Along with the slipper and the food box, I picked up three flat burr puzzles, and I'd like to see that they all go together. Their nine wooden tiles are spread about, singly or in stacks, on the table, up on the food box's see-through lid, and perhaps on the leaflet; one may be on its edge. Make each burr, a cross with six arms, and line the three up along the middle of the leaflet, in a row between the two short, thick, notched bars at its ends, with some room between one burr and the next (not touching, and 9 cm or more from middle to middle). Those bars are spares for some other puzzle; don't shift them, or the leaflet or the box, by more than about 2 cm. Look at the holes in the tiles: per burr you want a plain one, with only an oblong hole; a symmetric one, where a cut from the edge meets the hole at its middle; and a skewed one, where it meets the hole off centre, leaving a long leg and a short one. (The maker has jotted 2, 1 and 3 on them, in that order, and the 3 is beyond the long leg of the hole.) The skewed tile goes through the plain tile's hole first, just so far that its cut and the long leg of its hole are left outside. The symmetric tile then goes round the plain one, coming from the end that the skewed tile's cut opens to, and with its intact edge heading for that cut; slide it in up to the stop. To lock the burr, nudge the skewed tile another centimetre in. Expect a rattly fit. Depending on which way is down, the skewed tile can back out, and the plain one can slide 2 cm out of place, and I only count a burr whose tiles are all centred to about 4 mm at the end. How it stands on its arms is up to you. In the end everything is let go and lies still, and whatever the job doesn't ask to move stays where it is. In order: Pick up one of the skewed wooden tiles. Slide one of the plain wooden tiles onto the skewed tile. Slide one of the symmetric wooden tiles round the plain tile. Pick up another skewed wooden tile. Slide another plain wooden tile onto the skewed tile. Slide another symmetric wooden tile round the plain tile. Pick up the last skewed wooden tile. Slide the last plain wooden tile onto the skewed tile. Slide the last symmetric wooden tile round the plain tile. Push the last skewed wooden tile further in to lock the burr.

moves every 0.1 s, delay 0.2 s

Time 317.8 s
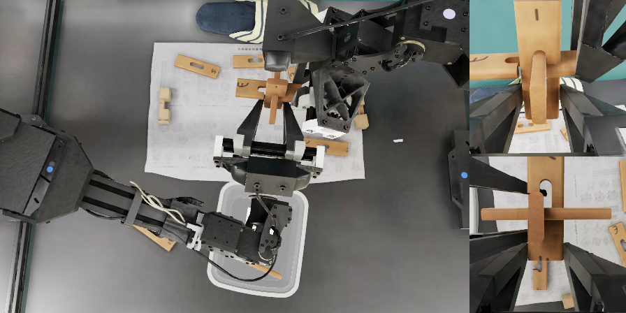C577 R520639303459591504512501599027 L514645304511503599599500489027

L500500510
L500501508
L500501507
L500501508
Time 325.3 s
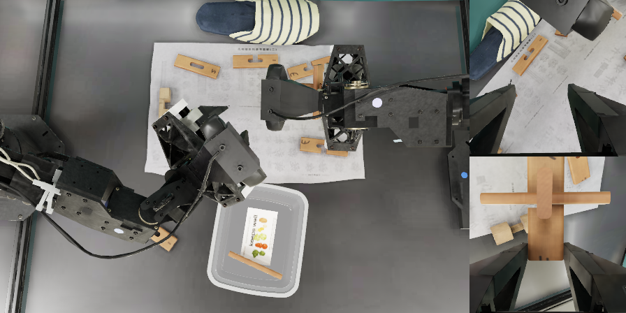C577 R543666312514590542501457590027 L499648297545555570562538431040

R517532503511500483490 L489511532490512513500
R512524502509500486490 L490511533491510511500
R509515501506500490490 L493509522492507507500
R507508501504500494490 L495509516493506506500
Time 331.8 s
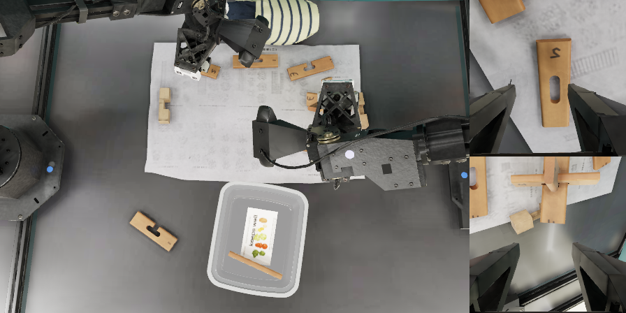C577 R543669303521586546498454589041 L483693340500600501466501406040

R510499494488501517500
R511502494487501517500 L499498498
R511508494487500517500 L499499498
R511513495488500517500 L499498499
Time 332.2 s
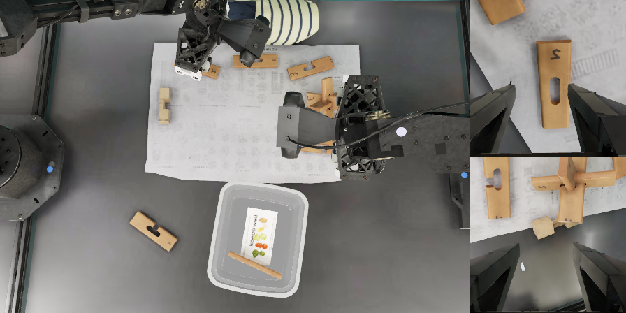C577 R546668300502595533507467594041 L483693340500600500466500406040

R510520495488501517500
R509525495488501517500
R506528497489501514500
R504526498491501512500
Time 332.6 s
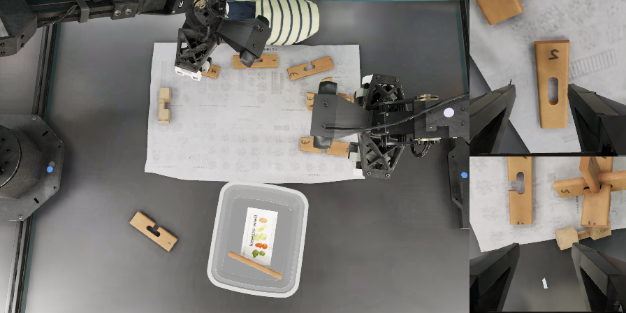C577 R550673298482597519512483598041 L483693340500600500466499406040

R502523498493501509500
R501518498494501507500
R501514500496501505500
R501513500497501503500
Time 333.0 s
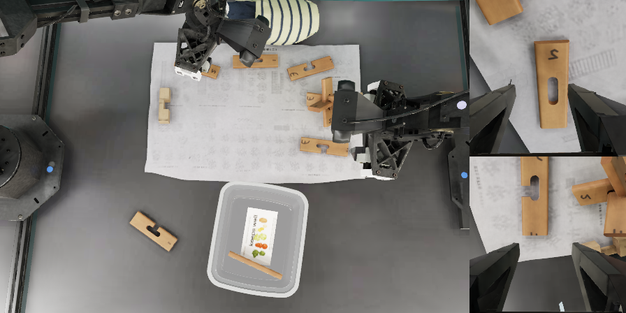C577 R551682297469595509513495599041 L483693340500600499466499406040

R501513500497501502500
R501513500498501502500
R501513501498501502500
R501512500498501502500
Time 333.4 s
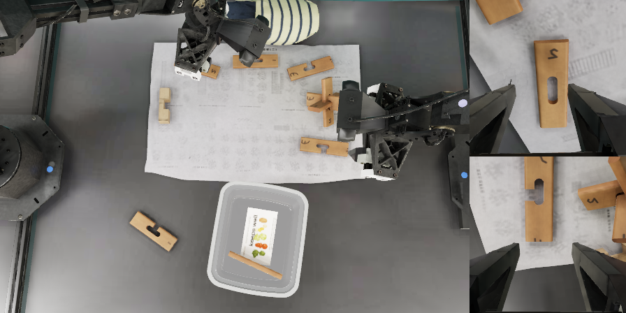C577 R551685297464593506513499599041 L483693340500600500466499406040

R501512500497501501500
R502509501
R502507501
R502505501
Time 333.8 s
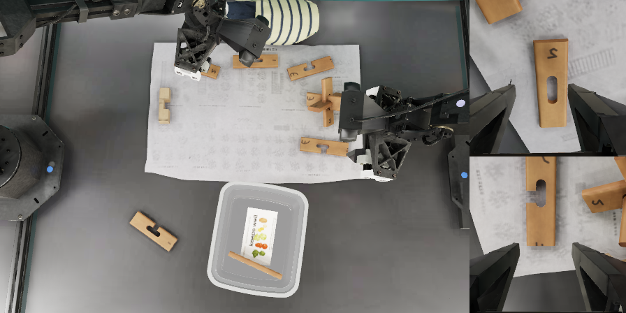C577 R551688297462592504513501599041 L483693340500600500466499406040

R502504500
R502504501
R501504501
R501503501
R501502500
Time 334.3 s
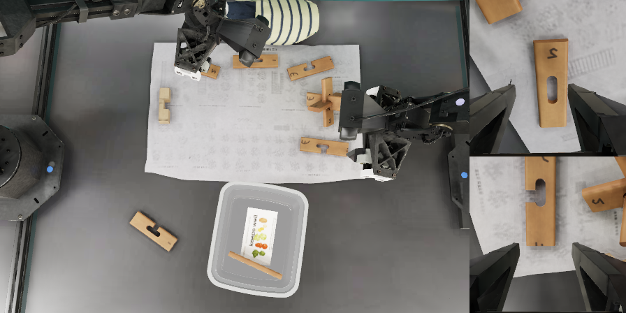C577 R551688297462592504514502599041 L483693340500600500466499406040

hold
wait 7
R499502498 L499501499
R500503495501501500500 L497502496
R499503493 L495503494
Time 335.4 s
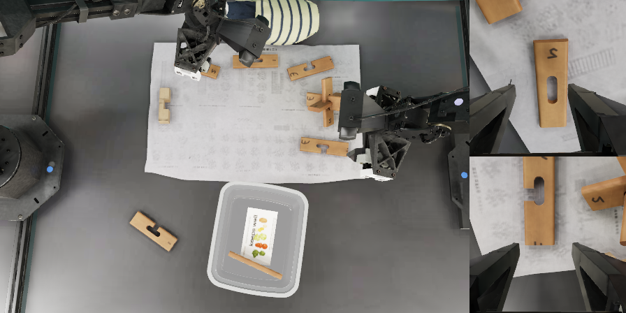C577 R552689297462593504514502599041 L483693340500600500466500406040

R499504491501500500500 L494503493
R499503493 L496503494
R498504496 L498504496
R497505498 L498505497
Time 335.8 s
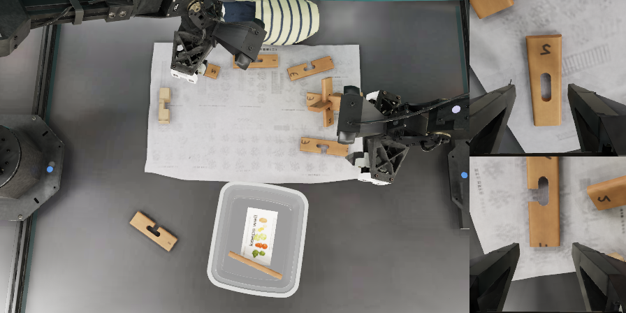C577 R551690295462592505516501599041 L481693339500600500467500406040

R495506498 L498507498
R494506498 L498507498
R495506499 L497508499
R497506499 L496510500
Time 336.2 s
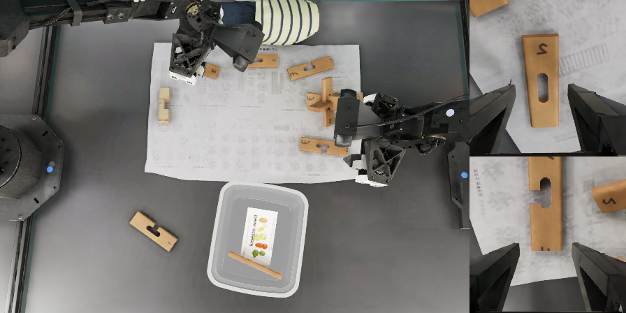C577 R551693295463593505516501599041 L480695338501600500467500406040

R498506500 L495511501
R501507500 L494512501
R501506500 L494511501
R501507501 L495512500
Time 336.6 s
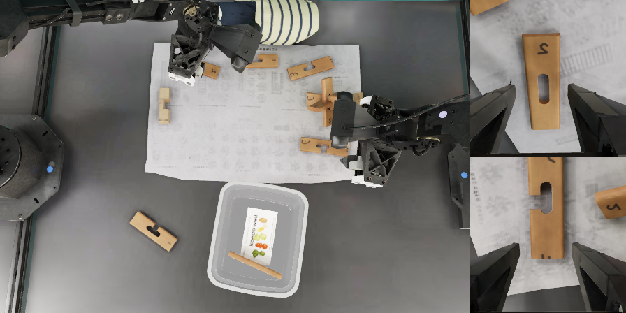C577 R550695295462593505516501599041 L480696339501600501467501406040

R500506502 L496514500
R500504501 L497513499
R501502501 L496512498499500503500
L496510498499500503500
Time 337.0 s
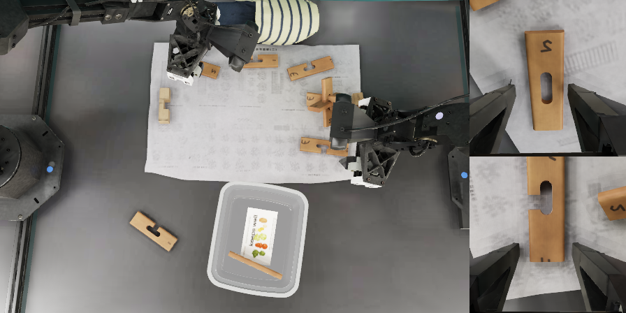C577 R550697295462592505515501599041 L479697340502600501467501406040

L496510497498500503500
L497510497498500503500
L497510497498500503500
L498506498
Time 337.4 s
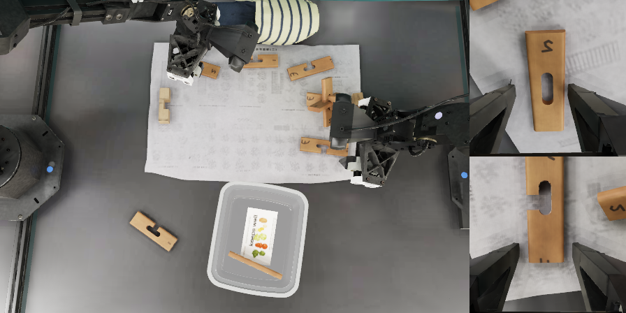C577 R550697296462592505515501599041 L479698340501600501467501406040

L500503499
hold
hold
hold
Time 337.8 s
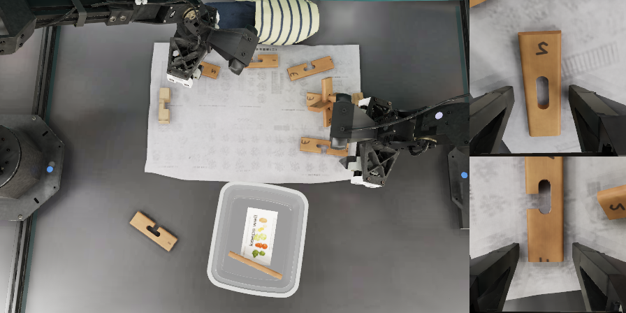C577 R550697296462593505515501599041 L478699339499600499467499406040

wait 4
R499500500500500500460 L501499501500500499460
R499500500500500500460 L501500500500500499460
R499500500500500500473 L500500500500500500473
R500500500500500500474 L500499501501500500473
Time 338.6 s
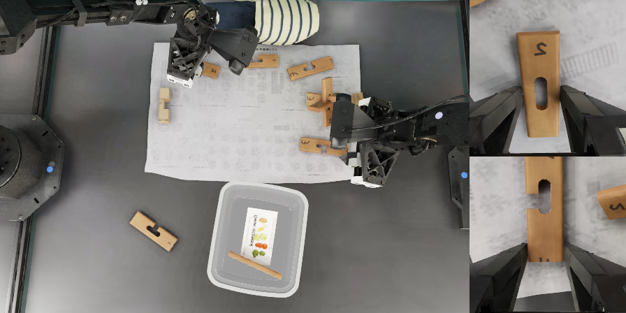C577 R550697296462593505515501599027 L478700339499600499467499406027

R499499500500500501474 L500500500500500500473
hold
hold
hold
hold
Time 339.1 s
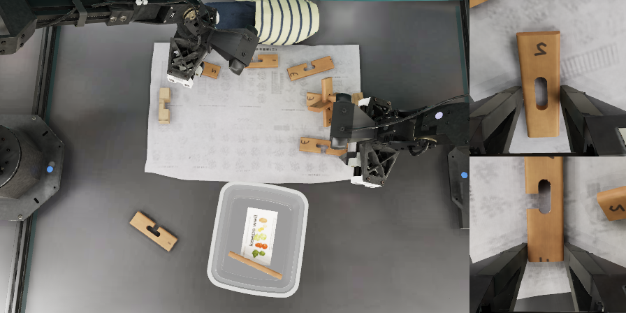C577 R550697296462592505515501599027 L478700339499600499467499406027

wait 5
L500496500
L500490501
R500496499 L500480501
R500491500 L501472501
R500481500 L503464500509499497490
R499474500 L505462497517498495490
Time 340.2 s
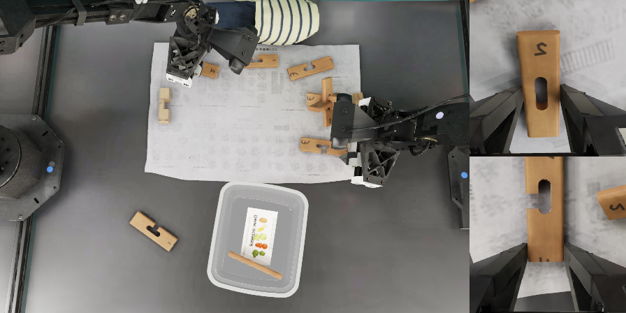C577 R550697296462592505515501599027 L478698339498600498467498406027

R495464502500495501490 L507466491520499496490
R492457504500490501490 L507472485518500497490
R491456504500488501490 L505476486516499497490
R490456506499487501490 L506477485516499497490
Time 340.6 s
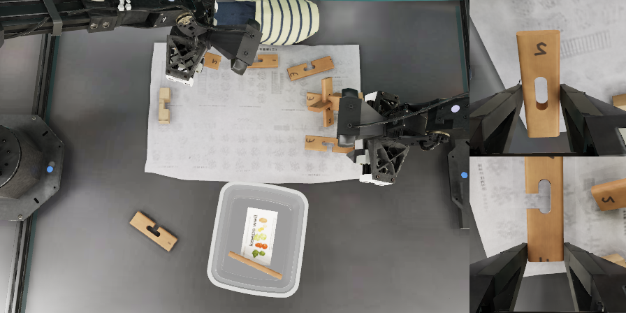C577 R551688296463593503510501599027 L480687338501599516471515406027

R488456509499486502490 L507477482516499498490
R488458510499487502490 L508477481516500498490
R486459512499487502490 L509477478516500498490
R483458514499485502490 L511476475517499498490
